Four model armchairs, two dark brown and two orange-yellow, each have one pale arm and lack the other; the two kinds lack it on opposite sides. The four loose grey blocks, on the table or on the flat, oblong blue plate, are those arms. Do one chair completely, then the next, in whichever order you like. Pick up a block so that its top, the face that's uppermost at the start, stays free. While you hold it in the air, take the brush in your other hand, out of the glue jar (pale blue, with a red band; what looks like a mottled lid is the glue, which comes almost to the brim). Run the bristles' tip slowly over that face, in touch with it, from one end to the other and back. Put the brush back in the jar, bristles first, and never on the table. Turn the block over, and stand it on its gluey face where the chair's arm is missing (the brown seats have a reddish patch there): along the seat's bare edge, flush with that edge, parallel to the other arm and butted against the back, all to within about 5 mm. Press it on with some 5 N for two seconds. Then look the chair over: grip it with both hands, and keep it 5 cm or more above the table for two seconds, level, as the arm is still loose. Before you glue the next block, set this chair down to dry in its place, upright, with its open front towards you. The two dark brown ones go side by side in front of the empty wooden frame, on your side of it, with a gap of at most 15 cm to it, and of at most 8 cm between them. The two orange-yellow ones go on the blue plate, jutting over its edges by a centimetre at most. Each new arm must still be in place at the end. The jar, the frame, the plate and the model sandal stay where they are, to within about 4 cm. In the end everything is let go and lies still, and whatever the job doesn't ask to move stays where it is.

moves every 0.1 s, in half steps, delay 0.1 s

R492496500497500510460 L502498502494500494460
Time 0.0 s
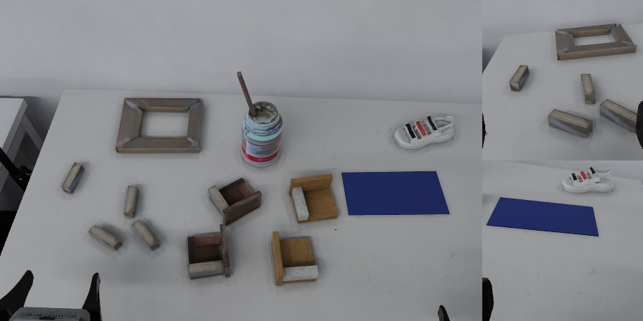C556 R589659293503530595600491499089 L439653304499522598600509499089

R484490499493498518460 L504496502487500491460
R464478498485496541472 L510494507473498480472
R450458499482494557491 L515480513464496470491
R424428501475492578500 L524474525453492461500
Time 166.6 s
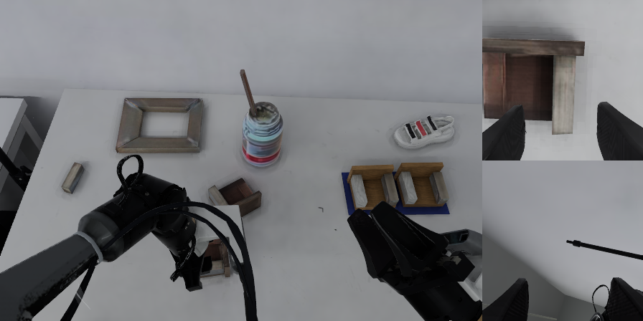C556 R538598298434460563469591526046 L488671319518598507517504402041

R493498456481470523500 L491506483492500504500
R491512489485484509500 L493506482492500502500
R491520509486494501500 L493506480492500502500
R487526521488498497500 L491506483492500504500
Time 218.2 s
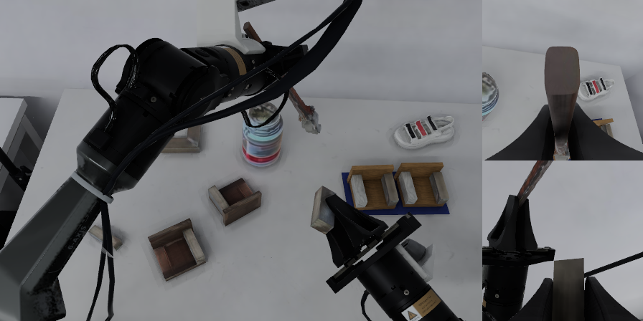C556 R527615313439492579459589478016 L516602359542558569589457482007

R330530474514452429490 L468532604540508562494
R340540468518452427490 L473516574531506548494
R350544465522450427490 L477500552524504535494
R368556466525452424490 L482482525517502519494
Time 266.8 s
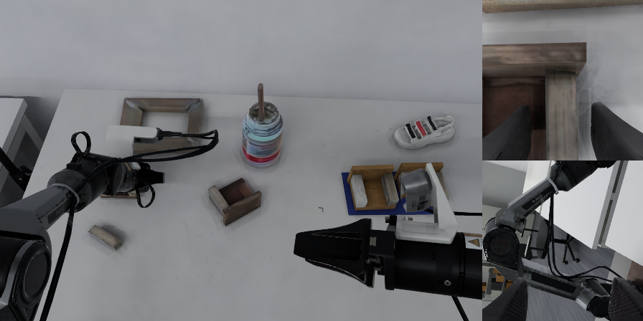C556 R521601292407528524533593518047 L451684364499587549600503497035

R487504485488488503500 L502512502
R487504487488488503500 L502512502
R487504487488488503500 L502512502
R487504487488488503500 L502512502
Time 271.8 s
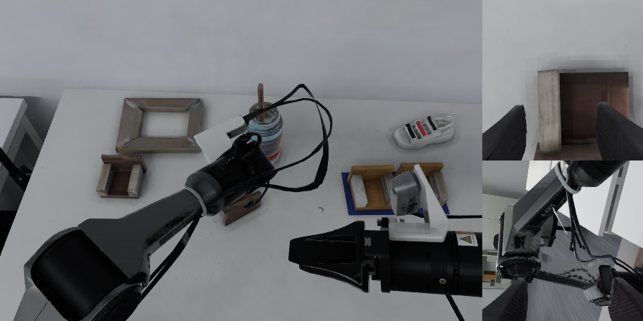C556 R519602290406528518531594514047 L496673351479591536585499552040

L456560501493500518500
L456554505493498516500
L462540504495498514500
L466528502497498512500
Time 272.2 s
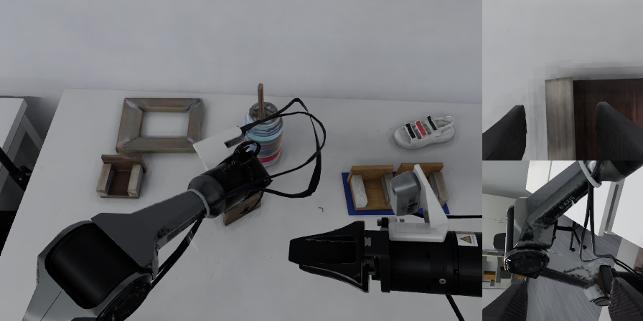C556 R519602290406528518531594514047 L494682353477591534585503552040

L470516496497498512500
L472510494497498512500
L471506492497498514460
L471506490497498514460
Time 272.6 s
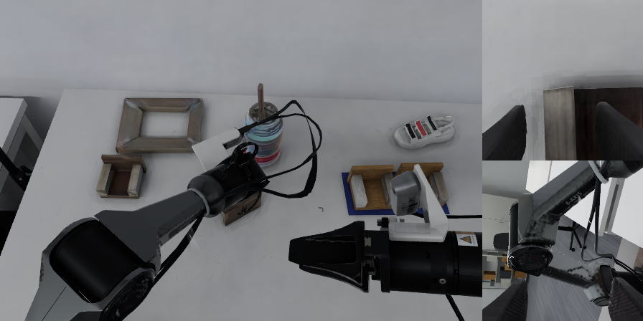C556 R519602290406528518531594514047 L493683353477591534585502552026

L471504490497498514475
L473504490495500512486
L473504490495500512485
L473504490495500514485
L473492490497498512490
L475480490497498512490
L475466490495504512490
L478450493497508510490
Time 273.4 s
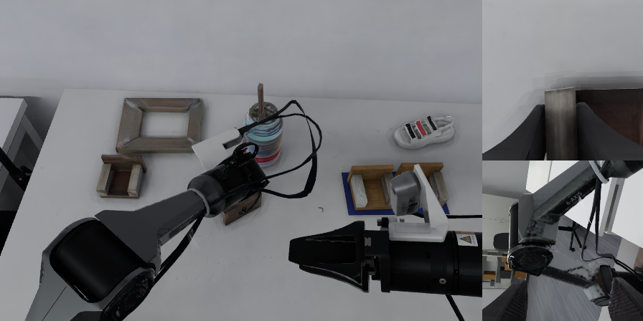C556 R519602290406528518531594514047 L493683353477591534586503551016

L484442495497528508490
L486442499496544506490
L490456495496570504490
L491472489496588504490
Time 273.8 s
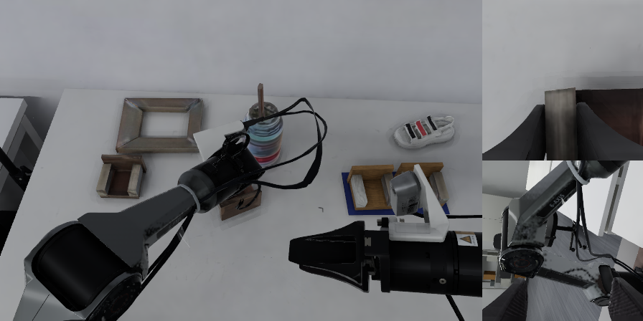C556 R519602290406528518531594514047 L493676354485592537595503532016

L490484473498598502490
L492490460500602502490
L489492453500598500490
L491494450502596500490
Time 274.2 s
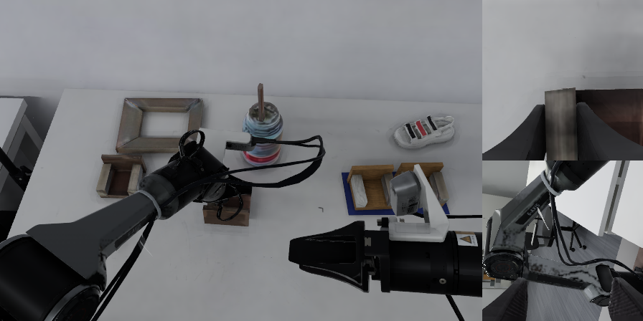C556 R519602290406528518531594514047 L491674349507593537597502477016

L493496454500592498490
L497500458498590498490
L502502462498592496490
L505504458496596494490
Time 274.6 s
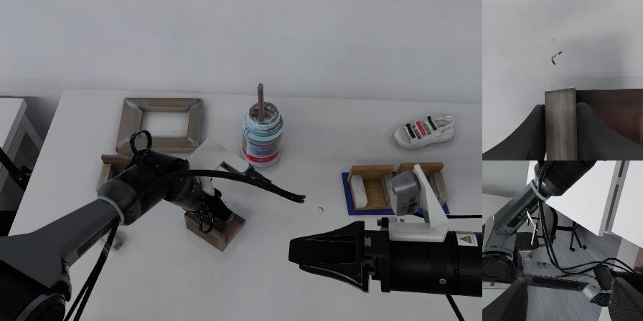C556 R519602290406528518531594514047 L490674344525593528574501432016

L505504444496602492490
L504502434493606490490
L502500432493598488490
L500500430491590489490
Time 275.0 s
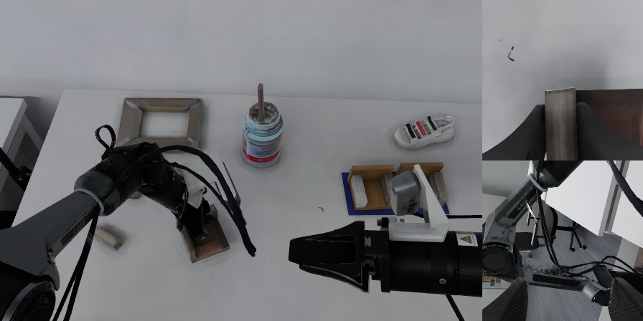C556 R519602290406528518531594514047 L488674338538592511525501403016

L502498442491566489490
L503498454489548491490
L510498463487526491490
L514498469485514491490
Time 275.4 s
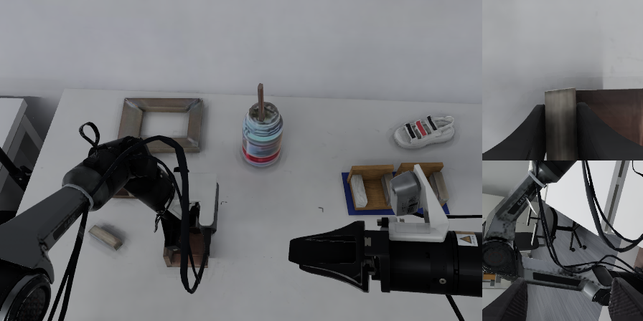C556 R519602290406528518531594514047 L486673335540592502495504400016

L514500473483506491490
L516500473483502491490
L516500473483502491490
L516500473483502491490
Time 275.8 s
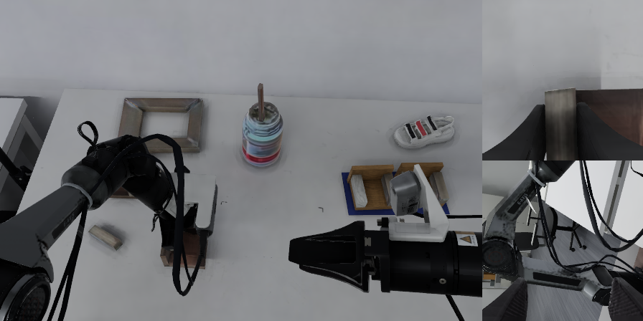C556 R519602290406528518531594514047 L486673335540592501494504400016

L516500473483502491490
L516500473483502491490
L516500473483502491490
L515500477486502493490
L509500485490502497490
L505500492
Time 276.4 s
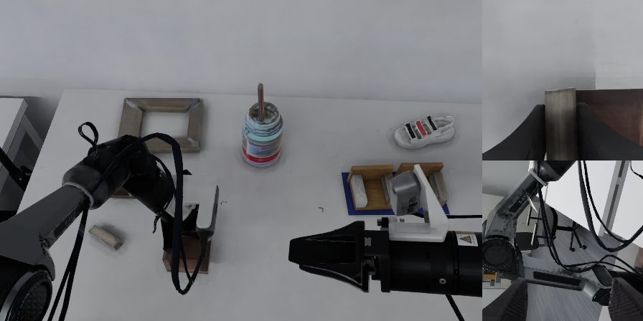C556 R519602290406528518531594514047 L487673332543590496493498400016

L504500494
L502500494
L502500494
L502500494
L502500494
L504500494
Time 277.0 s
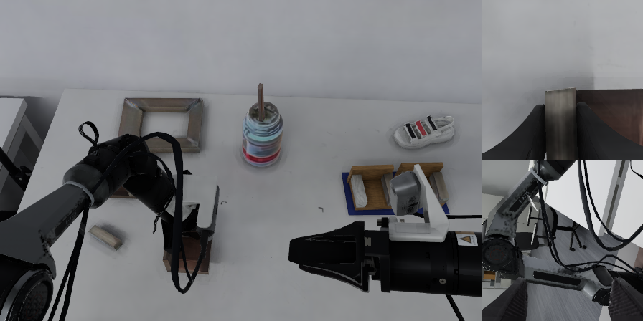C556 R519602290406528518531594514047 L488673332543590495493498400016

L502502496
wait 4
L500506500502498500490
L498514502
L494528504504496502490
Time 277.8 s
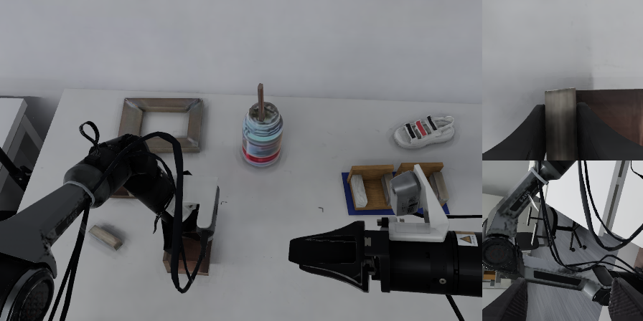C556 R519602290406528518531594514047 L488674332543590495493497400016

L490542507506496502490
L488548507506496504490
L488548507506498504490
L492540504506498502490
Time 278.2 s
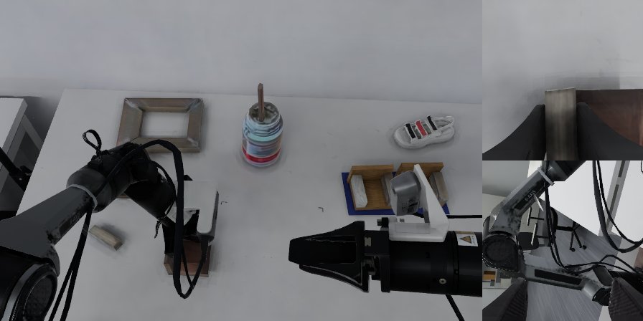C556 R519602290406528518531594514047 L487679333543590497494500400016

L494534500
L494526498
L494520498
L494514498
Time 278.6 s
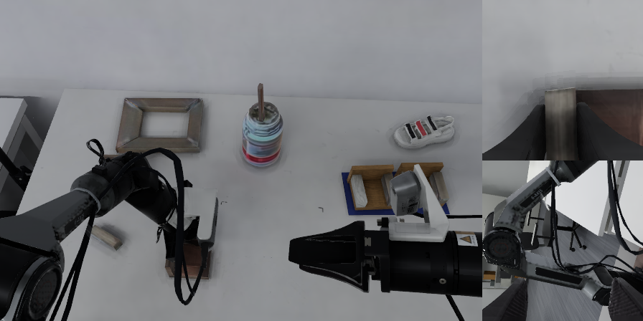C556 R519602290406528518531594514047 L487683333543590499495502400016

L494510496
L494510496500500504521
L494510496500500504521
L494510498500500502517
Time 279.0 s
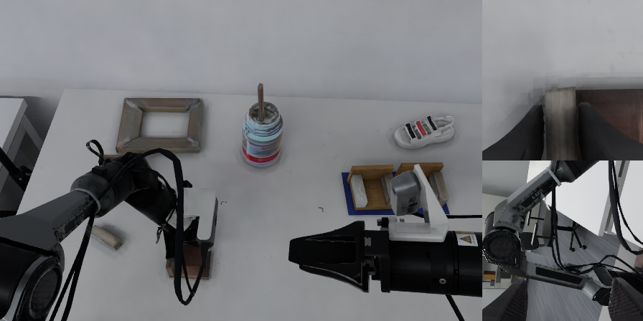C556 R519602290406528518531594514047 L487683333543590499495502400034

L494510498
L494510496
L494508496
L494508498
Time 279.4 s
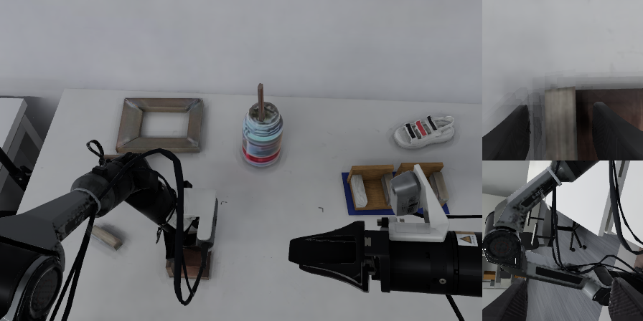C556 R519602290406528518531594514047 L487683333543590499494502400036

L494508498
L494508496
L494496498
L492484500
L490466501
L486448503500496502500
L478436507498482504500
L469430510496468506500
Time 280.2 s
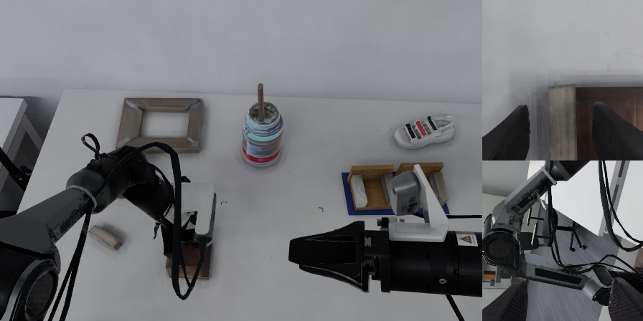C556 R519602290406528518531594514047 L486677334543590499497500400036

L457436515491444509500
L449444517487426511500
L443450520487412509510
L439454522486404507510
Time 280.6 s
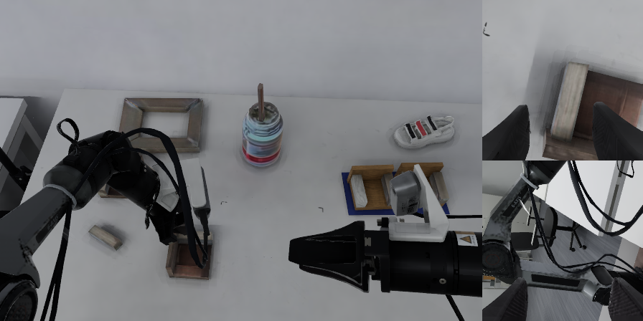C556 R519602290406528518531594514047 L480669336539592505527494404038

L437464520486402507506
L437474520484402505500
L436494510480402507500
L436510504476402507500
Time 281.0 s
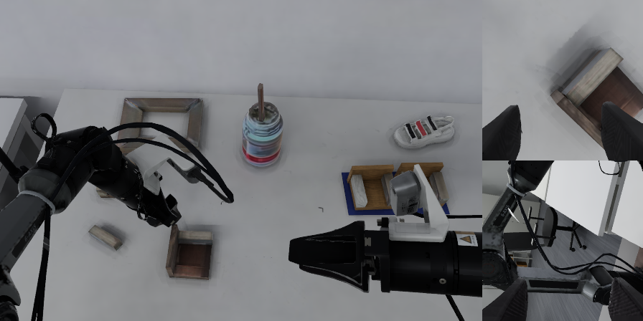C556 R519602290406528518531594514047 L470664337529595513577485438046

L438522498475404510500
L438530494475404510500
L437532490475404512500
L437534490477404511500
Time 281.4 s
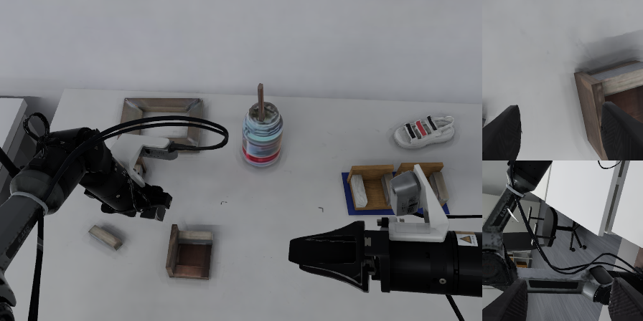C556 R519602290406528518531594514047 L463666335520597511597482482046

L437534490479404513500
L435536488479404515500
L435536488481402515500
L435536486481402517500
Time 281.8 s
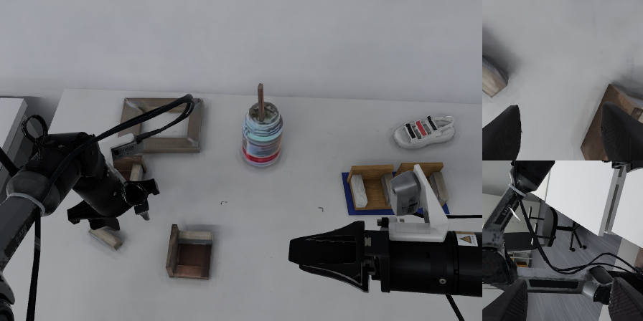C556 R519602290406528518531594514047 L455670333510599506589488544046

L439534486485410517500
L443532485487420519500
L453526489491442517500
L461522490493458514500
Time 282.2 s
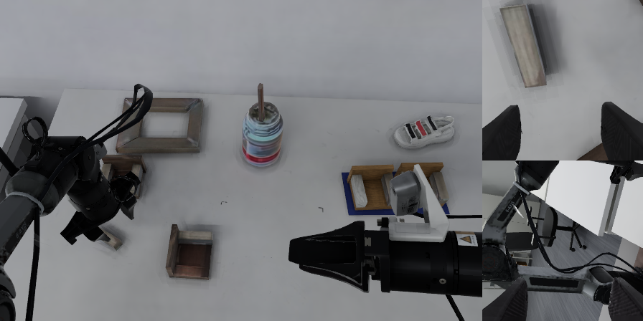C556 R519602290406528518531594514047 L450672332503600502559496581046

L469518492495480512500
L474516494497492510500
L476514493497500510500
L478514493497502510500
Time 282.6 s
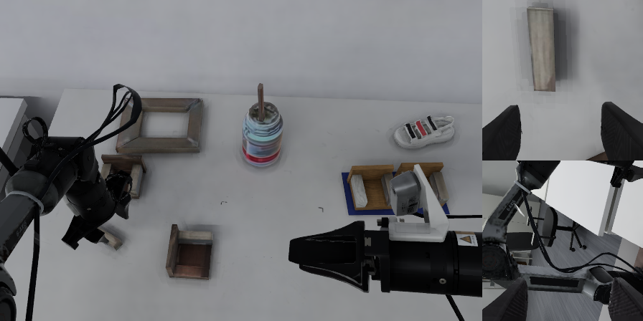C556 R519602290406528518531594514047 L449673332502600502551497586046

L478514493497502510500
L480514493497502510500
L480514495497502510500
L480514495499504510500
L478514495499504510500
L480514495499504510500
L478512495499504510500
L476522495499504512500
L474532496499506512500
L471550492497506512500
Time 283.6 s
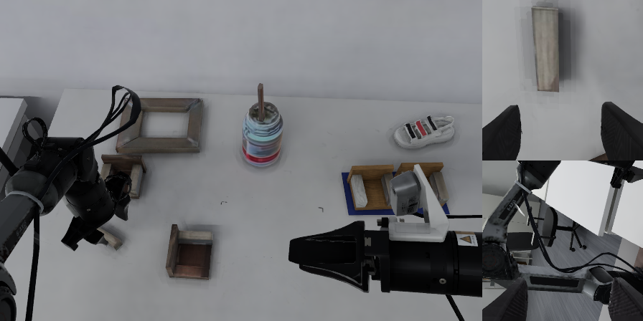C556 R519602290406528518531594514047 L449674331502600500551499586046

L467562490495508514500
L469566492497508514500
L471566492497508512500
L476560495499508510500
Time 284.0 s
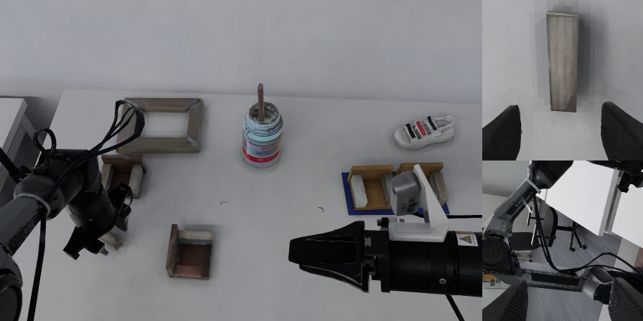C556 R519602290406528518531594514047 L447681329500600497551502586046

L480554495500508508500
L480544497500508508500
L482534497500506508500
L482524497500506508500
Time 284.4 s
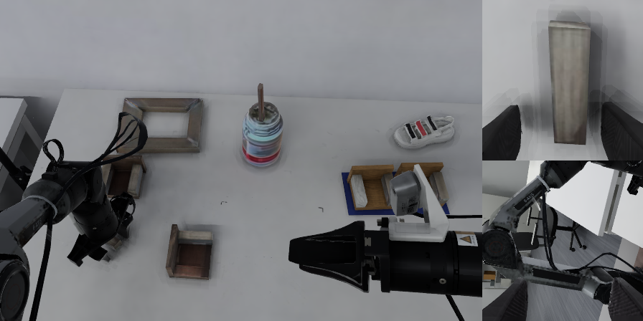C556 R519602290406528518531594514047 L446688329500600497551503586046

L482516495500506508500
L482514495500508508460
L484512495500506508460
L484512495498506508468
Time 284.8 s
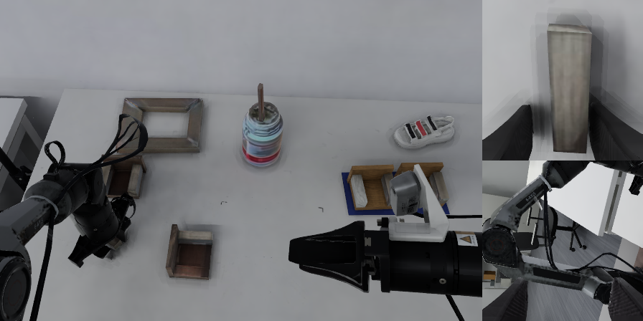C556 R519602290406528518531594514047 L446688329500600498551502586016

L484514493498506508485
L482514493498508508485
L484512495500508508485
L482500497501506510490
L482488499501506510490
L496466502506508508490
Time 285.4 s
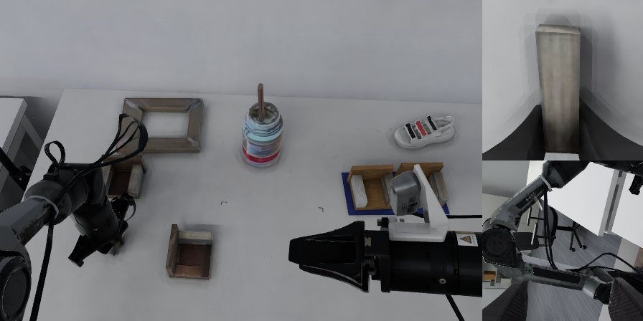C556 R519602290406528518531594514047 L446688329500600497551503586016

L508444507512508505490
L537420514532512502490
L559410518546518499490
L580408529568520494490
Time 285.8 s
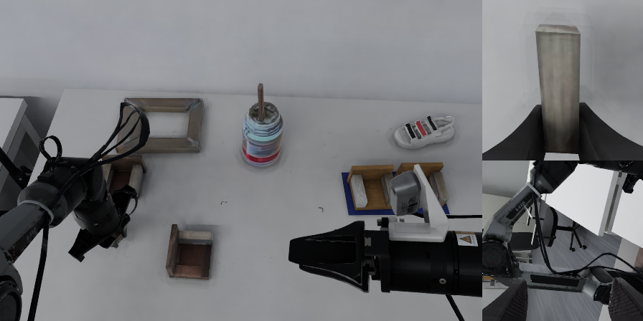C556 R519602290406528518531594514047 L452677330501600509555492583016

L591414538581522489490
L595412548595522480490
L598404554603524476490
L601386540606528465490
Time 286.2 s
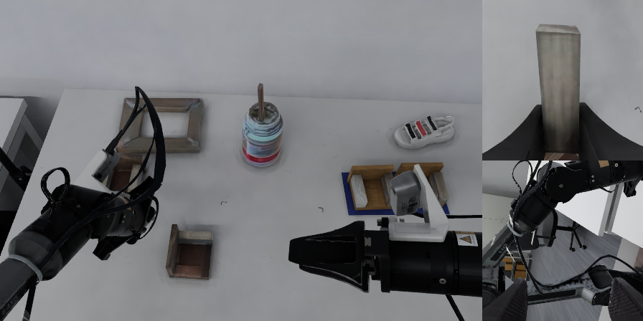C556 R519602290406528518531594514047 L466666333512589543558458570016

L610370523608532457490
L614354489603538450490
L614340461599540442490
L606334425590546434490
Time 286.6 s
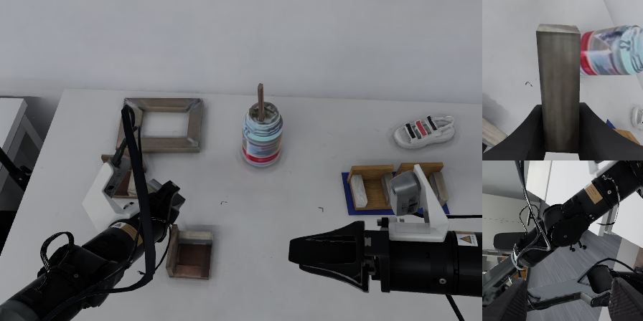C556 R519602290406528518531594514047 L483650332540550577548417529016

L598332400586552433490
L590338374574556431490
L585344358566560432490
L583354353550562433490
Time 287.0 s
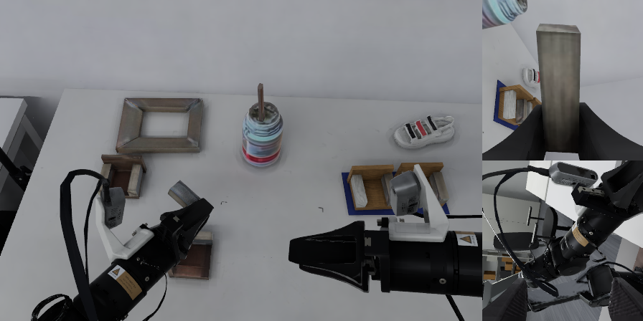C556 R519602290406528518531594514047 L496631317568507573519402491016

L583362349538564434490
L579374359524562440490
L570384371517556445490
L548404401511544455490
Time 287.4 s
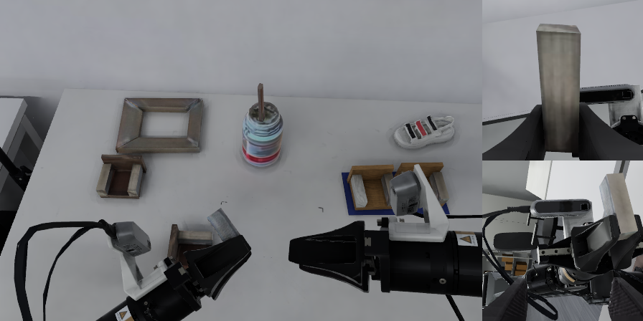C556 R519602290406528518531594514047 L510618297585482549489402483016

L533414424512532463490
L517436451512520473490
L510450467515512479490
L505456478515508481490
